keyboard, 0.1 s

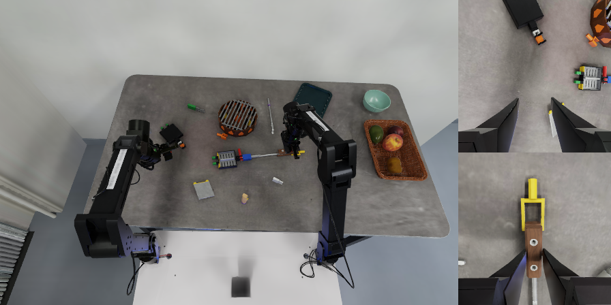R 261 939 544, -1 100 -1, 12 -1 -99, 20. L -220 823 439, 21 91 36, 93 -30 20, 37. Camera 979, 2 87 49, 100 -2 0

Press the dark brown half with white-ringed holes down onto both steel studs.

R> f2 x20
